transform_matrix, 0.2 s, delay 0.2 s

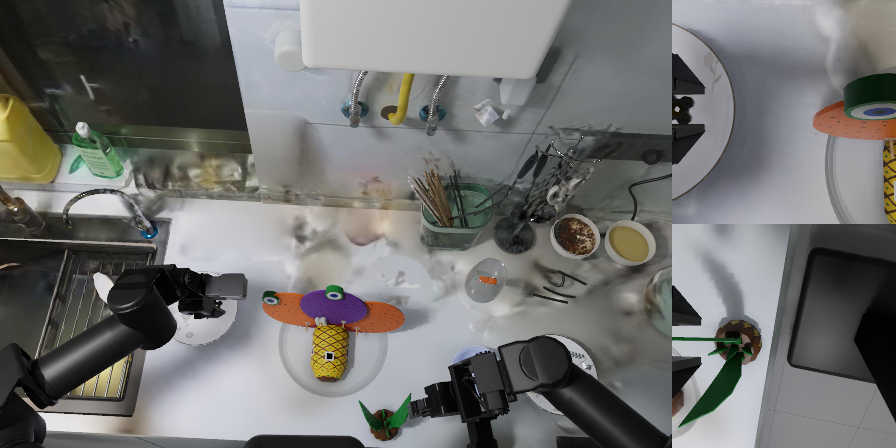R 231 -206 124, -8 42 -90, -19 88 43, 24. L 438 224 72, 12 -26 -96, -99 -3 -12, 24. Camera 52 -26 1252, 45 0 -89, 5 -100 2
right matrix: -0.978 -0.192 -0.081 0.231 -0.209 0.884 0.418 -0.206 -0.009 0.426 -0.905 0.124; gripper: 0.024
left matrix: -0.005 -0.993 0.118 0.438 -0.965 -0.026 -0.261 0.224 0.262 -0.116 -0.958 0.072; gripper: 0.024

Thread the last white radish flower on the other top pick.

right matrix: -0.978 -0.192 -0.080 0.231 -0.208 0.884 0.418 -0.206 -0.010 0.425 -0.905 0.124
left matrix: -0.239 -0.943 0.231 0.411 -0.968 0.212 -0.135 0.190 0.078 -0.256 -0.964 0.083; gripper: 0.000
